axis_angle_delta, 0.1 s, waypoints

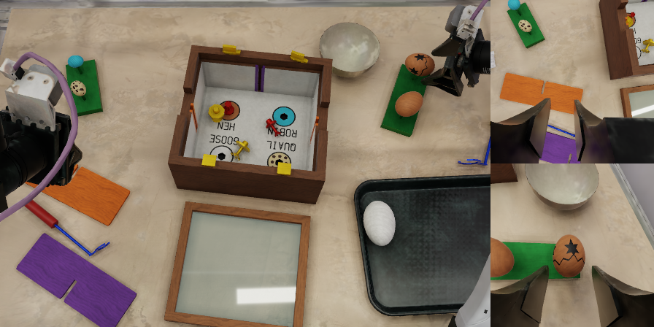R 540 -361 72, 42 75 -51, 91 -38 19, 57. L 309 270 202, 74 -20 -64, -27 -96 -1, 30. Camera 0 2 855, 40 0 -92, -1 -100 0

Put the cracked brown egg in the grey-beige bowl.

right position: 0.5 1.6 0.3; rotation: 0.77 -0.64 0.08 4.4; gripper: 5.8
left position: 0.0 -0.1 0.0; rotation: -0.36 0.87 0.33 0.4; gripper: 3.0
